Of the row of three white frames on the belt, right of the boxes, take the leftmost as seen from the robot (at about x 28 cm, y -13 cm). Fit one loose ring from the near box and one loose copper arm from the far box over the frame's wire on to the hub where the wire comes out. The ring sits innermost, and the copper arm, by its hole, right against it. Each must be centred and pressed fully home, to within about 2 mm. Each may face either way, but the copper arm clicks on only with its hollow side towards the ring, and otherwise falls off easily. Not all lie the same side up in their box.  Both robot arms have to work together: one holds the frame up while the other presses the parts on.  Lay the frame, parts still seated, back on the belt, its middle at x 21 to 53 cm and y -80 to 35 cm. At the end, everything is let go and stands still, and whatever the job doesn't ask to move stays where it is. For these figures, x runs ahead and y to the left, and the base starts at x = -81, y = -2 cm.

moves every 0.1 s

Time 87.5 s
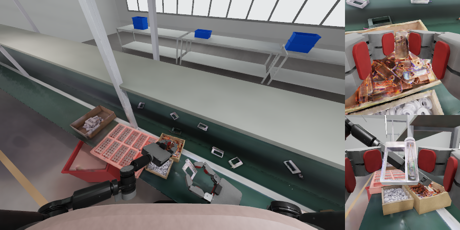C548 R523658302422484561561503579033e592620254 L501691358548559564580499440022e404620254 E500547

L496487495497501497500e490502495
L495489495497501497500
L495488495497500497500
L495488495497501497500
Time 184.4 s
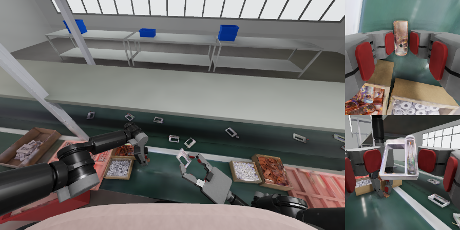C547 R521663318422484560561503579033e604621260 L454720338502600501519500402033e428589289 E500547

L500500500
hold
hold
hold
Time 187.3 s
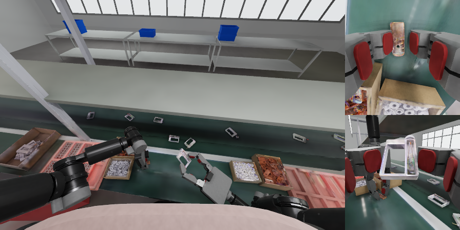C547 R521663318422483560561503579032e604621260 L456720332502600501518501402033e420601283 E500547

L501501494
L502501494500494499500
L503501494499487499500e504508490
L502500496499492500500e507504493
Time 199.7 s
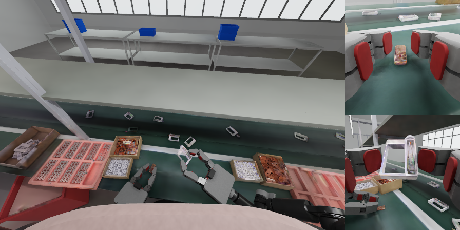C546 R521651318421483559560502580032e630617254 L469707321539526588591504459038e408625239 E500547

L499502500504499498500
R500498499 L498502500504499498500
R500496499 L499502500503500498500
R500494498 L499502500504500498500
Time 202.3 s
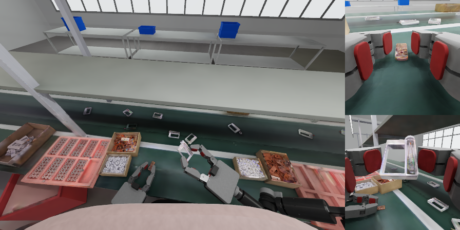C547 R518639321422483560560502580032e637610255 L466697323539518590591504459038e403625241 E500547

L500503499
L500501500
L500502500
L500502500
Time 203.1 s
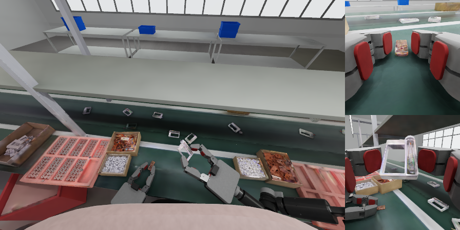C547 R519637321422483560560502580032e638610255 L465697323540518590591504459038e403625241 E500547

L500503500
L499502500
L500502500
L500504500
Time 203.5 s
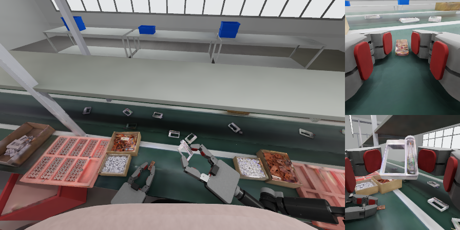C547 R519637321422483560560502580032e638610255 L465697323539518590591504459038e403625241 E500547

L500503500
Re503505498 L500503500e498506498
L500504500
L500500500
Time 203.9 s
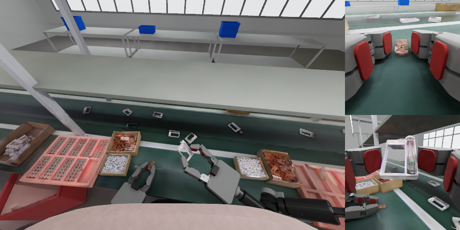C547 R518638317422484561561502579033e637611249 L465697320541517590591504458038e401626239 E500547

hold
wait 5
L500501501
L501501502
L501501502
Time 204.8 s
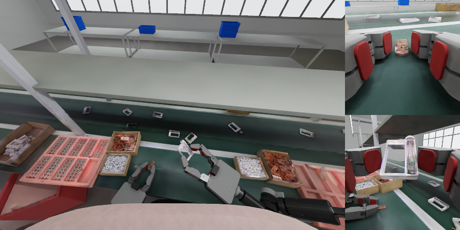C547 R517637317422484561561502579033e637611249 L465697321541517590591504458038e401626239 E500547

L501501502
L501501502
L501502502
L501502502
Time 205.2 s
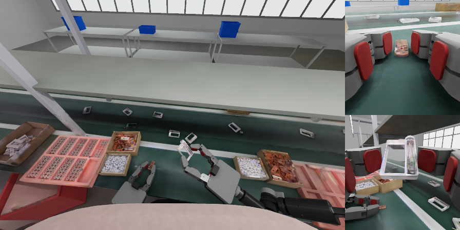C547 R517637317422484561561502579033e637611249 L465697321541517590591504458038e402626239 E500547

L500501502
hold
hold
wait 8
L500501500500500500482
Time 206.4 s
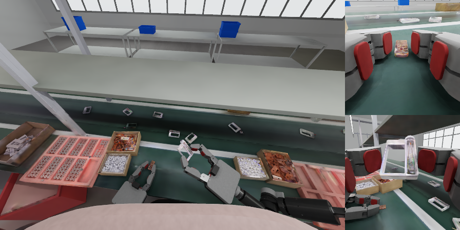C547 R517637317422484561561502579033e637611249 L465697322541517590591504458031e402626240 E500547

L500501500500500500482
hold
hold
hold
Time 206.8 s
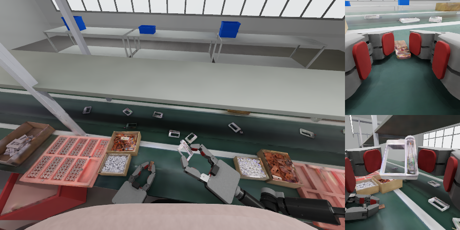C547 R517637317422484561561502579033e637611249 L465698322541517590591504458022e402626240 E500547

hold
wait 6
L500500500500500500511
L500500500500500500511
hold
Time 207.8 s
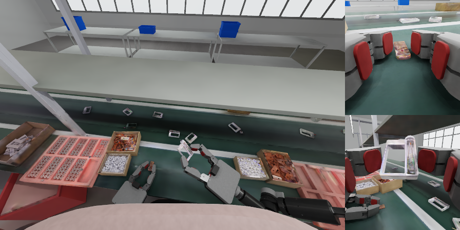C547 R518637317422484561561502579033e637611249 L466697322541517590591504458032e401626239 E500547

hold
L500500499
L499500499
hold
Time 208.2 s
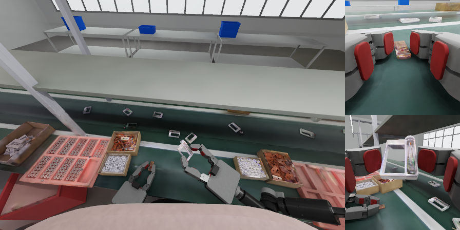C547 R518637317422484561561502579033e637611249 L465697322541517590591504458032e401626239 E500547

L500501498
L499501498
L499501498
hold
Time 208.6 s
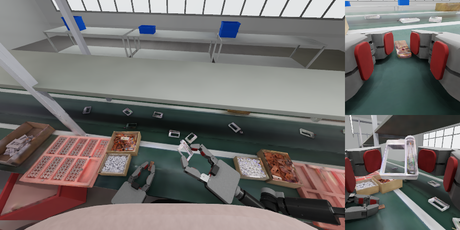C547 R518637317422484561561502579033e637611249 L465697321541517590591504458032e401626239 E500547

hold
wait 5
L500499499500497500500
L499498498500495500500
L500499497500495500500
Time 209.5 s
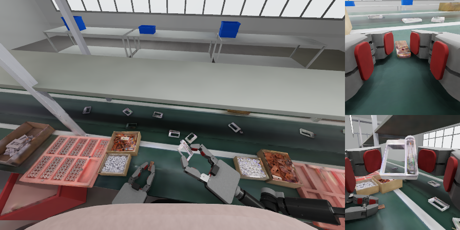C547 R518637317422484561561502579033e637611249 L464697321536518591593504462032e404626238 E500547

L500500497500494500500
L501500498500495500500
L501501498500496500500
L501501498501495499500
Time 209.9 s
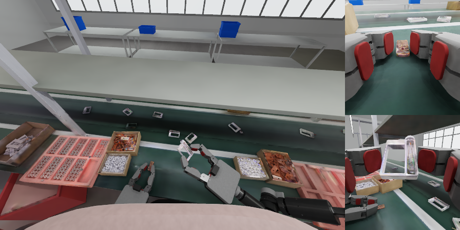C547 R518637317422484561561502579033e637611249 L464697320529518594595504470032e411626237 E500547

Re502505499 L500502499501495499500e511505497
R500503499 L500504499
L500502500
R500497500 L501502500
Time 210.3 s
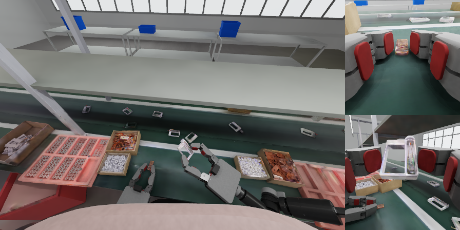C546 R513637317422484560561502580033e635612250 L460697318525518595596504474032e410626235 E500547

R500497500 Le508496502
Le507496502
hold
hold
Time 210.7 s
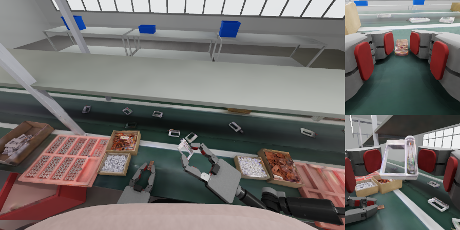C546 R513636317422483560560502580033e635611250 L460697318525518595596504474032e412626236 E500547

hold
hold
hold
hold
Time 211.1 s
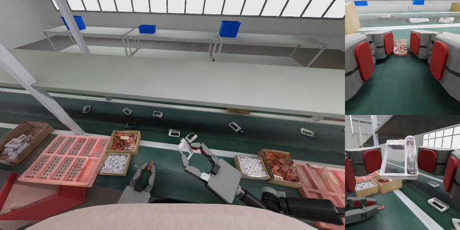C546 R513636317422483560560502580033e635611250 L460697319525518595596504474032e412626236 E500547

hold
hold
hold
hold
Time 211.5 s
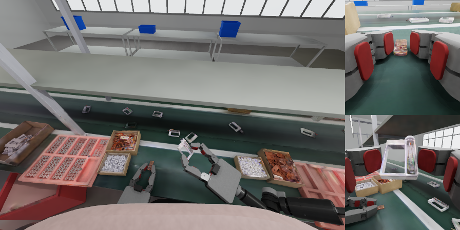C546 R513636317422483560560502580033e635611250 L460697318525518595596504474032e412626236 E500547

hold
hold
L499501500
L498501500
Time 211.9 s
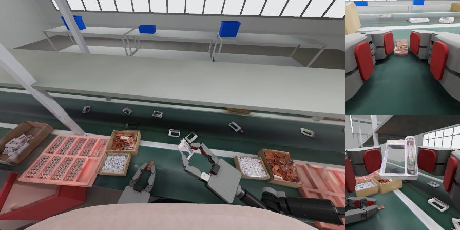C546 R513636317422483560560502580033e635611250 L460697318525517595596504474032e412626236 E500547

L499502500
hold
L500500500
hold
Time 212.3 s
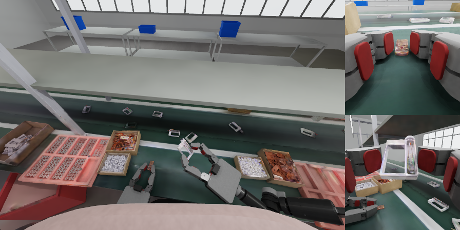C546 R513636317422483560560502580033e635611250 L460697319525517595597504474032e412626236 E500547

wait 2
L500501500500500500488
L500501500500500500488
hold
L500501500
